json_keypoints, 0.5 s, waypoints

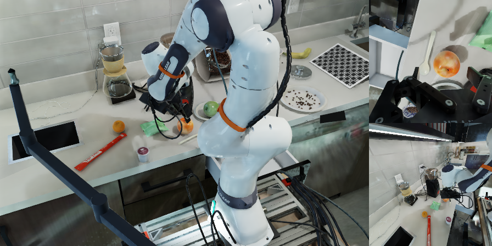R 418 8 105, -2 -31 -95, 94 32 -12, 87. Camera -576 432 966, 71 -31 -64, -41 -91 0
{"arm": {"points": [420.3, 45.5, 219.4, 367.9, -9.1, 111.9, 468.8, 25.4, 98.8]}}

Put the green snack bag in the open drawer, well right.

{"arm": {"points": [540.3, 126.8, 188.4, 470.7, 88.4, 83.6, 577.4, 84.0, 69.7]}}
